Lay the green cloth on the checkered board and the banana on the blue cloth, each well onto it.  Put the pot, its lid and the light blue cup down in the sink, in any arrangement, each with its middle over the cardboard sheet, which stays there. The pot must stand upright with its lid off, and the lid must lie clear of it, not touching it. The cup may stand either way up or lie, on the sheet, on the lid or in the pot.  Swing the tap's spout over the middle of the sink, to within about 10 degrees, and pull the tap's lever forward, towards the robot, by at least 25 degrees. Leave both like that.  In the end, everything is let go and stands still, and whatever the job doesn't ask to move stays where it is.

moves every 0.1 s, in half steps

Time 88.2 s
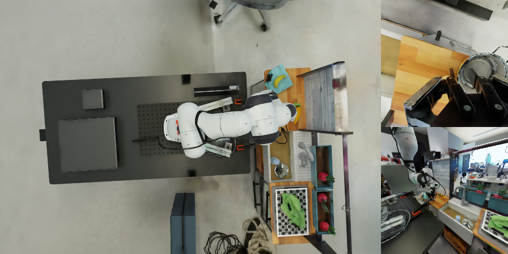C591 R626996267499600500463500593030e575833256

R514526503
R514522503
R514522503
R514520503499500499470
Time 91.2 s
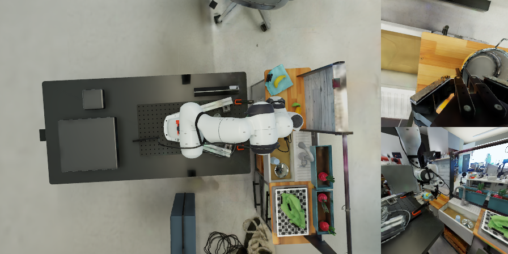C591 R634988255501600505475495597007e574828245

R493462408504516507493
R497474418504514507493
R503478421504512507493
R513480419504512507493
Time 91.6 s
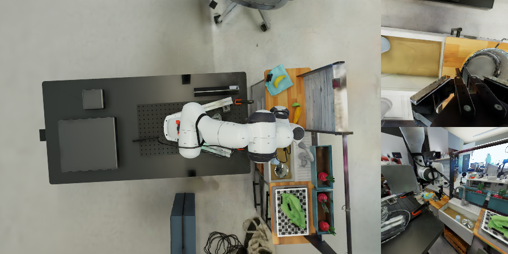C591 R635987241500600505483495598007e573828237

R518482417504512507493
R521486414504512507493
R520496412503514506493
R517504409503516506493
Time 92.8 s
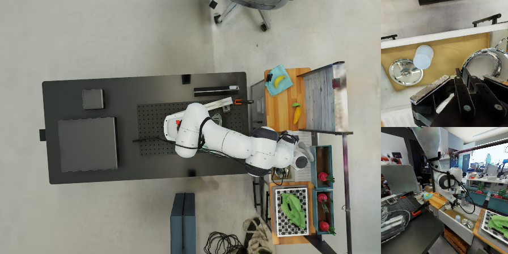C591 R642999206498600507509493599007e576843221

R506586489500510506494
R507576493500508506494
R507562493499506504493
R508538492500506503494
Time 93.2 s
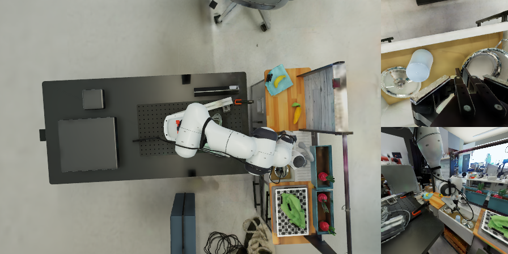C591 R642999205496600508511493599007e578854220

R508528492
R507520493
R504516493
R501512493
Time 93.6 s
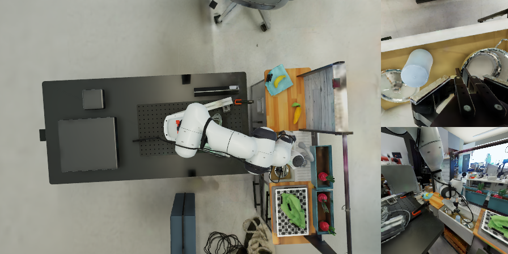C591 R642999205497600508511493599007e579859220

R500510494
R500508494
R500506494
R500506494
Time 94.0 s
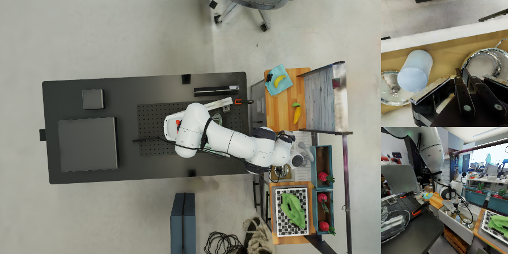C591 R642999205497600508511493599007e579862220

R500504494
R500502494
R500500494
R500500494
R500498494
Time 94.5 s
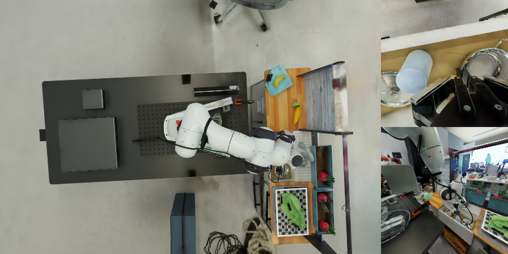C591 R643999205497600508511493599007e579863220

R500498494499504501519
R500498494500504503519
R499498496500504503518
R496498496499502504509
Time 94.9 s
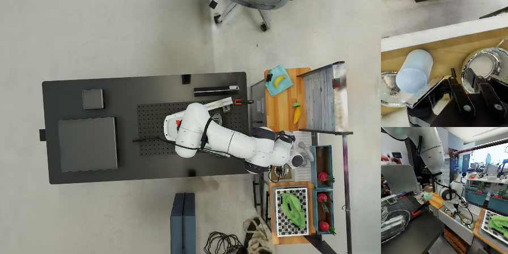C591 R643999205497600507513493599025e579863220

R494496497
R496494499
R497494500
R497494503
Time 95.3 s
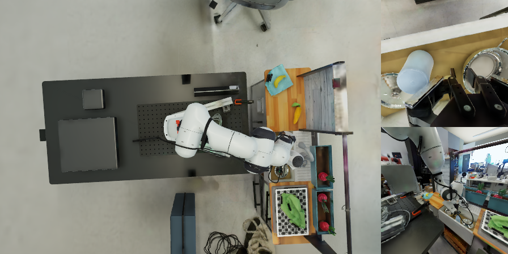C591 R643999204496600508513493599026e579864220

R497494503
R499494501
R499494501
R497494500
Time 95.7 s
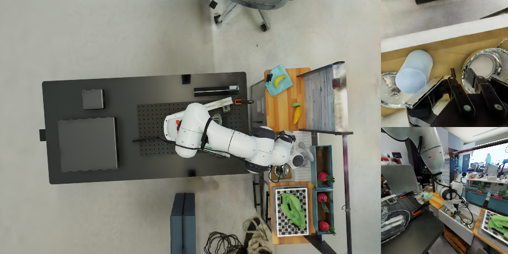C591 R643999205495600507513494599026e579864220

R499494499
R499496499
R497496500
R497498500
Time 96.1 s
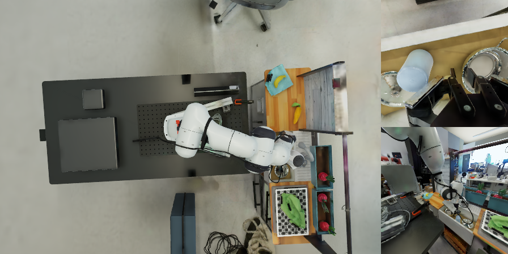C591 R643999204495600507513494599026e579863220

R496498501
R496500501
R496500501
R496500501
R496500501
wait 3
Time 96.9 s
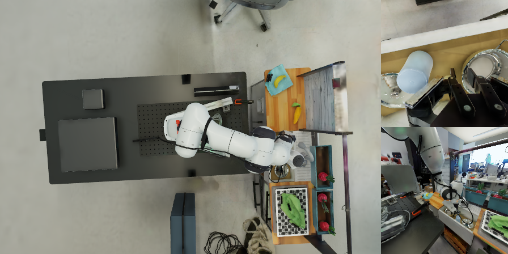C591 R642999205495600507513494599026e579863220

hold
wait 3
R503452497500504494500
R504404496499506490500
R506360494497508486500
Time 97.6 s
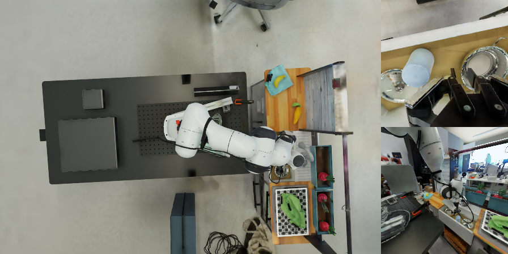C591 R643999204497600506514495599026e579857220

R501332499497510486500
R499324516496516479507
R497328531494520472507
R497340551492526463516
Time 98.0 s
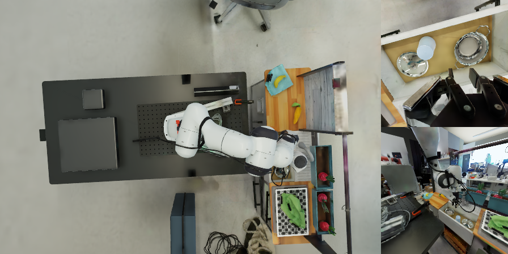C591 R647991204509600502520496598034e575837222

R497350565490528459510
R503360568489530458517
R508366565489530455509
R534380545489532455509
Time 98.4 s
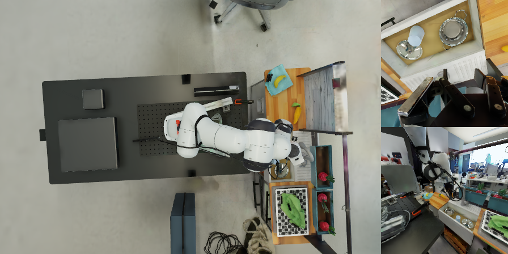C591 R650971214531595494532496595052e570822231

R559394525487532456500
R569434504490526467500
R568468489492518477500
R561494482493512484500
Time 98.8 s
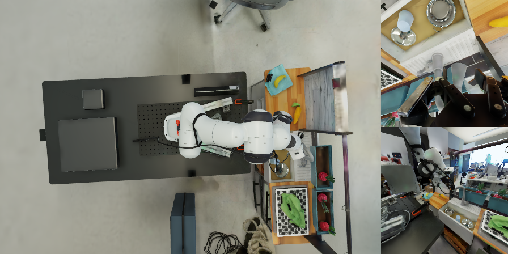C591 R656960218544589487541493591053e568818238

R554506475494510489500
R552518476494508492500
R550524479496506493500
R548526483497504494500
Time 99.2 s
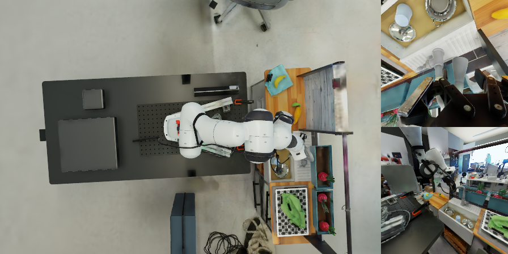C591 R659960216545588485543493590053e569820239

R548526486497504494500
R547524484497504494500
R547524484496504496500
R544524484
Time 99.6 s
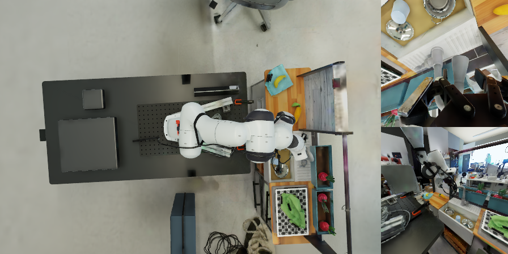C591 R662962215546587485543493590053e571822239

R538520487
R533518490
R528516492
R525514492
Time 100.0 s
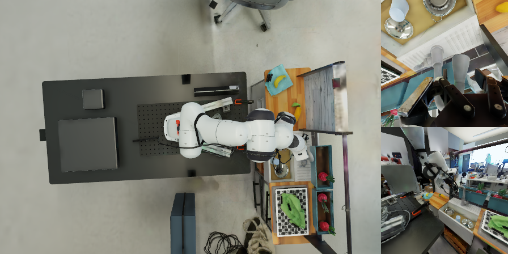C591 R664963215546587484543493590053e572824239

R525512492
R525512492
R524512493
R518510496
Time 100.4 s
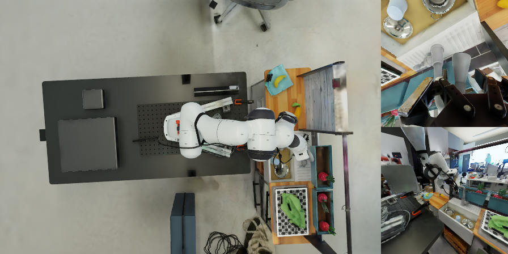C591 R665963214547587483545493589053e573825240

R511506497
R506502497
hold
R497496500
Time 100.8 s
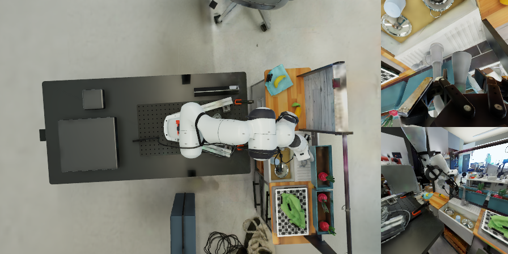C591 R667965214547586482545494589053e574828241

R494496500
R494496500
R494496500
R494496500
R494496500
R496496501
R494496500
R494496500
R494496500
R494496500
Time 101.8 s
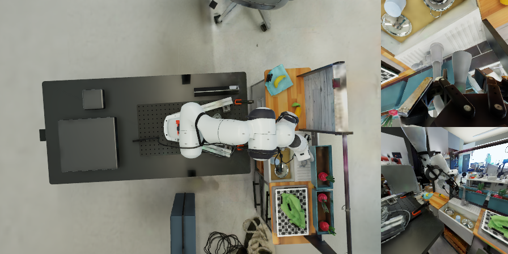C591 R667965214547586482544494589053e574827241

R494496500
R496498501
hold
hold
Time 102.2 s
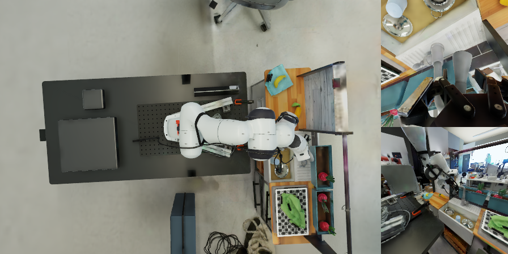C591 R667964214547587482545494589053e573827240

hold
hold
R489500494501492501493
R476500487500486506493
R460500469500476508483
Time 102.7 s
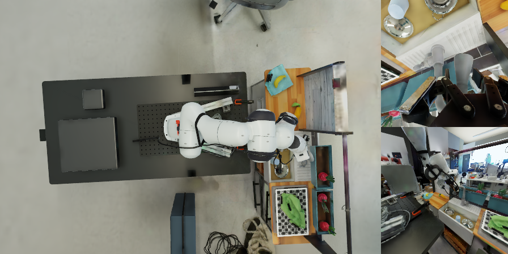C591 R665965213546587484541495591045e572826237

R451498453497468511489
R449496438499464513488
R452498429497466514500
R465496445499472510500
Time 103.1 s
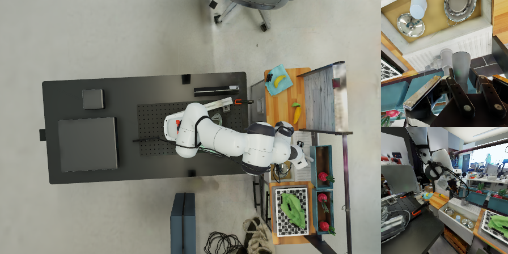C591 R658965204542590490527498596031e568822225

R479496456499476507500
R489498472499478507500
R493500479500482506500
R497502480499484504500
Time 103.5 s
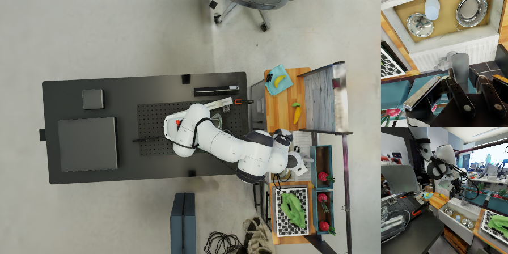C591 R655964199539592494517499599031e565821217

R501502482499488504500
R504502479500488503500
R508502480500490503500
R511502477499490501500
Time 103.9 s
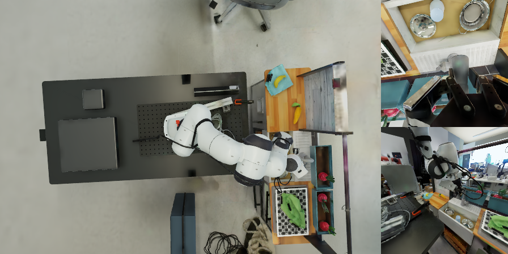C591 R653964196538593496511500599031e563820214

R513502473499490501500
R514504480499492501500
R514504486
R516504490
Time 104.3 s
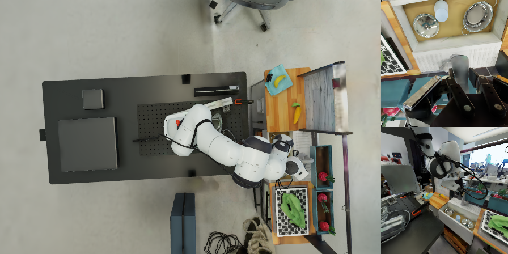C591 R653964194537593497508500600031e562820212

R514504494
R516504496
R514506494
R513506493
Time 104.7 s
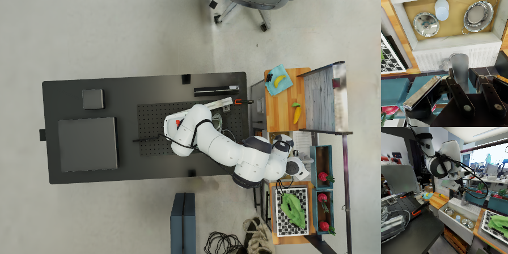C591 R654963194537593497506501600031e562820212

R511508494
R508510497
R506510500
R504508501
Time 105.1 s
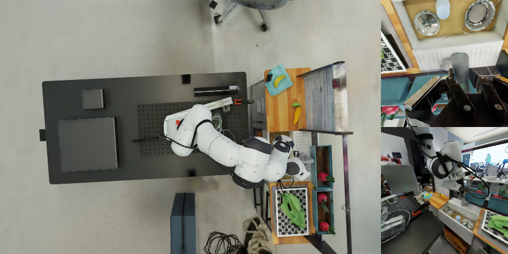C591 R655964193537593497506501600031e563821212

R501504501
hold
hold
hold
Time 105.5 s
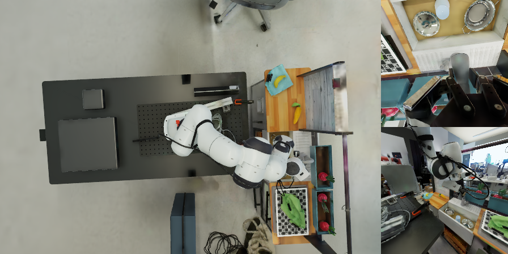C591 R655965194537593497507500600031e563822211

R500498500499500499528
R500498500499500499528
R500498500499500499526
R500498500499500499517
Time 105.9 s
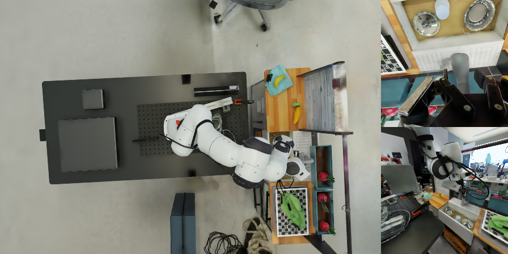C591 R655965193537593497507500600055e563822211

R500498500499500499509
hold
hold
hold
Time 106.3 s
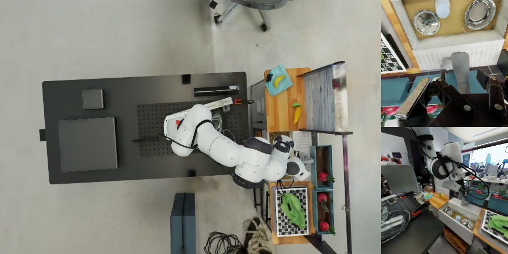C591 R656964193537593497507500600060e563822211

hold
R497500503
R496500501
R494500500
R479460499
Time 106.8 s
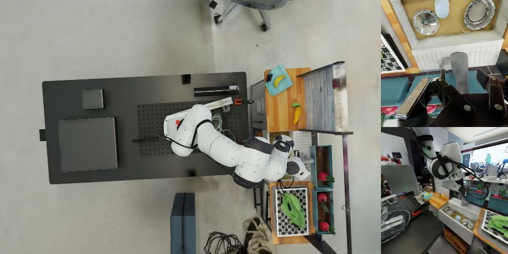C591 R655964194538593497507501600060e562821212

R462420499
R436384499501496510500
R414362499501492518500
R390356500503486531500
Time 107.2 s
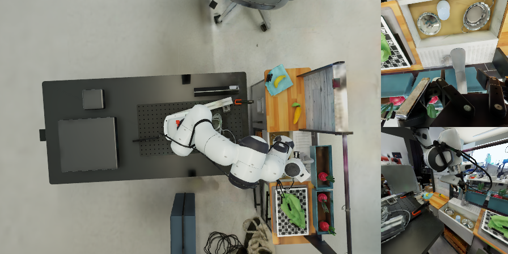C591 R651953193535594497506501600060e556812214

R407390503501488527500
R400396504501484530500
R424432508501486521500
R446458508501488516500
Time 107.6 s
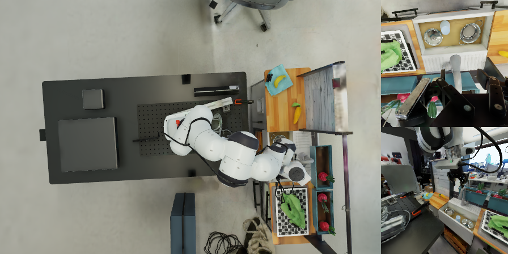C591 R640939193524597498503501600060e545800218

R466478506501490510500
R477490506501492507500
R484494504503492506500
R489492503501494504500
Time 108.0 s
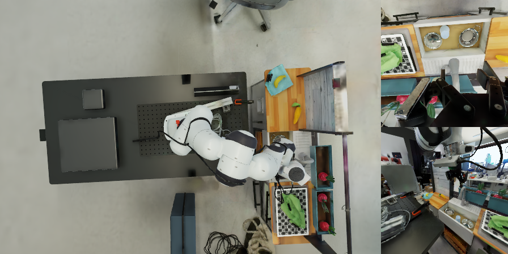C591 R637939193522598499501501600060e543798219

R492490500
R496488499
R497490500
R499494501
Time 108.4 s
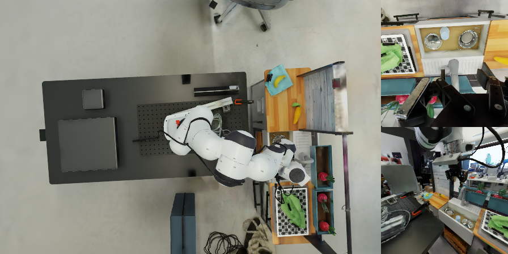C591 R637937193521598500499501600060e542798219

hold
hold
hold
hold
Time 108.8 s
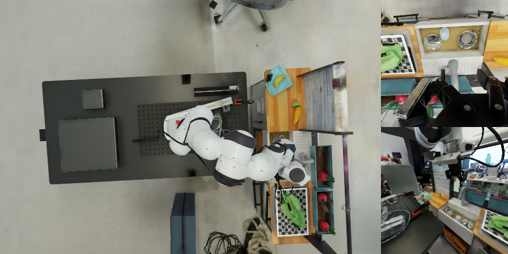C591 R636937193520598500499501600060e542797219

hold
hold
hold
hold
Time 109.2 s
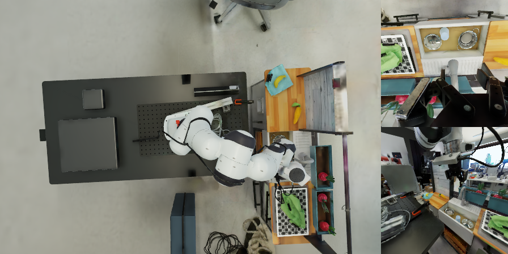C591 R636937193520598500499501600060e542797219

hold
hold
hold
hold
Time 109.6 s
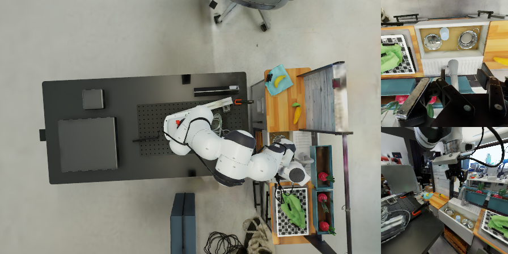C591 R636937193520598500499501600060e542797219

hold
hold
hold
hold
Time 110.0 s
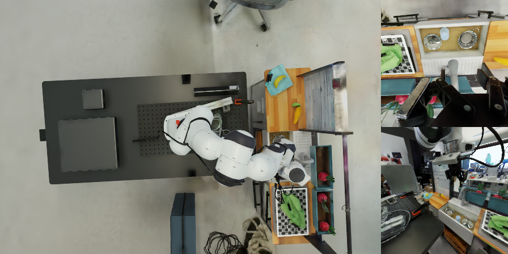C591 R636937193520598500499501600060e542797219

done
